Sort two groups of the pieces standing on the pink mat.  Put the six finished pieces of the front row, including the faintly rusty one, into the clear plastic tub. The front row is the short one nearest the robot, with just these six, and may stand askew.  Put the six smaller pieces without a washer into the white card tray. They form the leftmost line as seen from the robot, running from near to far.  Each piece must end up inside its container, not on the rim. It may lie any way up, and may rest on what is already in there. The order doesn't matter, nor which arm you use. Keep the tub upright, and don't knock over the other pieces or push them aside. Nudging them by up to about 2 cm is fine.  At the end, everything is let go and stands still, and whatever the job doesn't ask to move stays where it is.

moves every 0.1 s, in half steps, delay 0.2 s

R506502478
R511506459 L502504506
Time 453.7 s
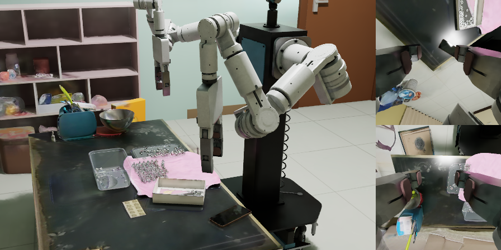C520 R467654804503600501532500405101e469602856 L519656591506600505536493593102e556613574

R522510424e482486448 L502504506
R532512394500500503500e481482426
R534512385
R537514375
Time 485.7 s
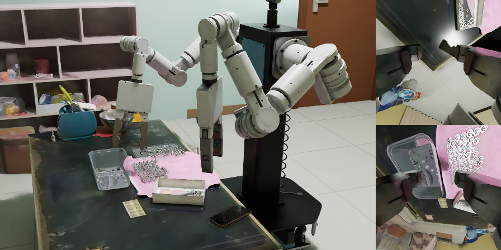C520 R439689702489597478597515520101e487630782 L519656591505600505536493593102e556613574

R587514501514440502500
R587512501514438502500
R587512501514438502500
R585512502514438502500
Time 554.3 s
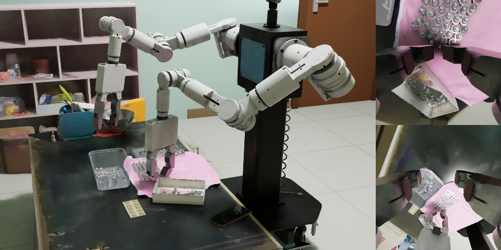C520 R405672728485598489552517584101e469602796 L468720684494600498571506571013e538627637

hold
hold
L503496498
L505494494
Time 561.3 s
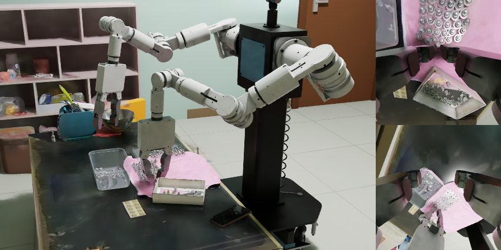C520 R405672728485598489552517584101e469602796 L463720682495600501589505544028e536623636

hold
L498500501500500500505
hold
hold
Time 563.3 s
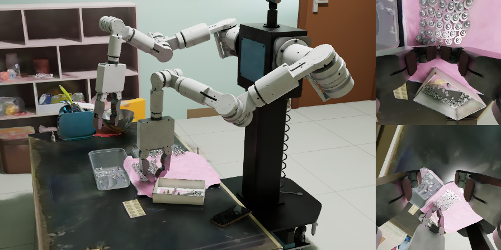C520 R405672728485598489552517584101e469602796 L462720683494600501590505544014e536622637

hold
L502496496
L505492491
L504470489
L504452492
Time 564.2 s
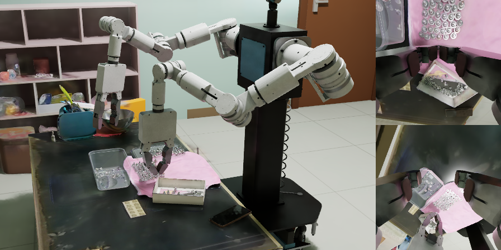C520 R405672728485598489552517584101e469602796 L466706679495600501590504544015e535621633

L507488492
hold
hold
hold
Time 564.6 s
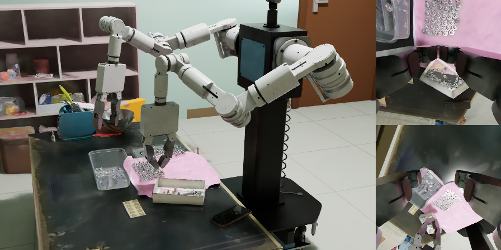C520 R405672728485598489552517584101e469602796 L467702677494600501590505544015e535621630

L516500485
L532500473
L560504450498500497500
L584504432
L594508422499500496500
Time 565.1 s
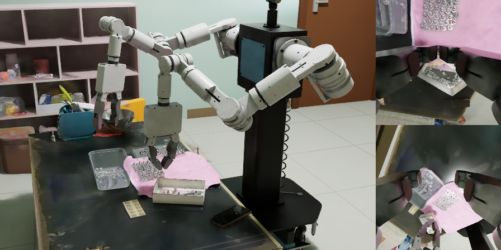C520 R405672728485598489552517584101e469602796 L475702671495600500589505544015e538626623

L598508418
L581530434
L563556448500500497500
L538562470
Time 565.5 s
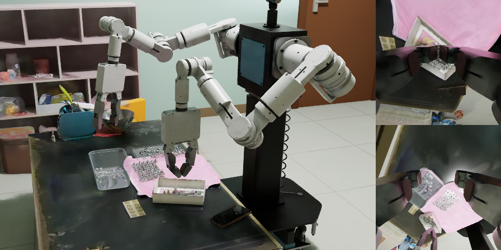C520 R405672728485598489552517584101e469602796 L494705655497600499590503544015e547638611

L516558488e532540505
L506542495e524534517
L505530504
L501514502
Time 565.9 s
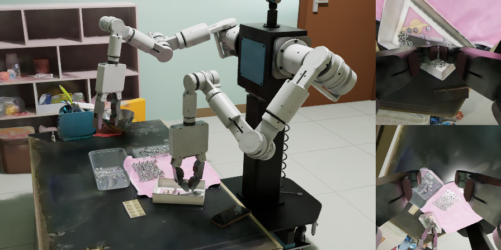C520 R405672728485598489552517584101e469602796 L500717651499600499589501545015e555646607

hold
hold
hold
L500500500500500500519
L501498502500500500519
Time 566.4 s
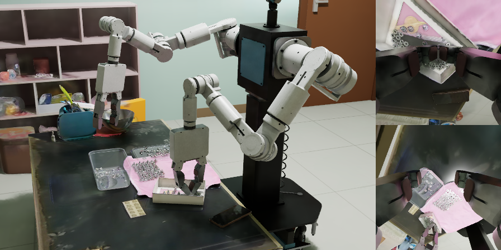C520 R405672728485598489552517584101e469602796 L500718651499600500589501545015e556648607

L500496500500500500505
L500496500e502510522
L500478500e497506528
L502462506
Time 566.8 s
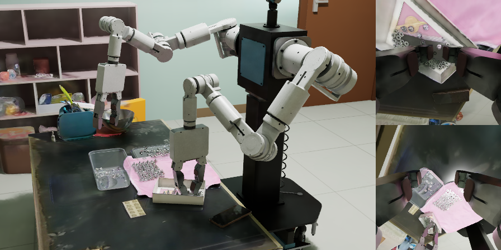C520 R405672728485598489552517584101e469602796 L499717650498600499589502545033e555648609

L502430503
L502402503
L508394507500500500540
L515396509500500500540
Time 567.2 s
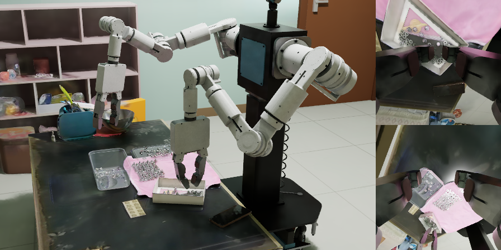C520 R405672728485598489552517584101e469602796 L501704651499600499589501545031e552645613

L513424510500502503540
L512450509500500503530e480466488
L508476507500500500509e488474479
L499492496
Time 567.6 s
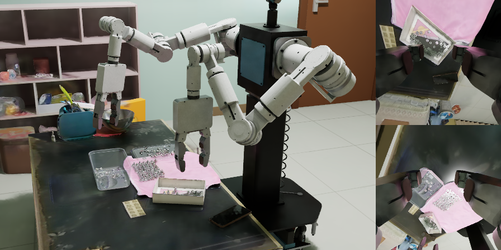C520 R405672728485598489552517584101e469602796 L505687654499600499589501545102e545638617

hold
hold
hold
hold
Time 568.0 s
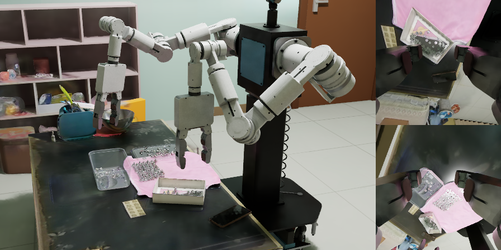C520 R405672728485598489552517584101e469602796 L504686653498600499589502545101e544635615

hold
hold
hold
hold
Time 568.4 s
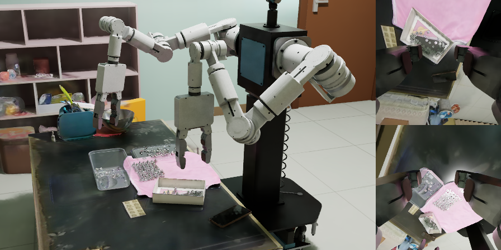C520 R405672728485598489552517584101e469602796 L504686653498600499589502545101e544635615

hold
hold
hold
hold
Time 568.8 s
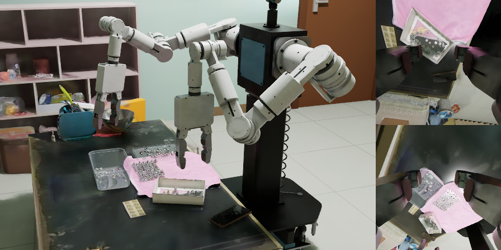C520 R405672728485598489552517584101e469602796 L504686653498600499589502545101e544635615

hold
hold
hold
hold
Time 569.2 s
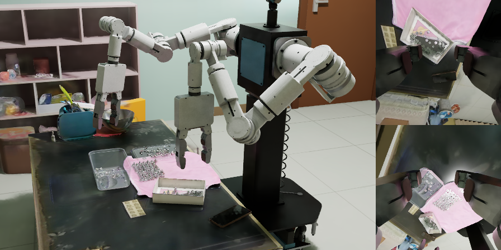C520 R405672728485598489552517584101e469602796 L504686653498600499589502545101e544635615

done
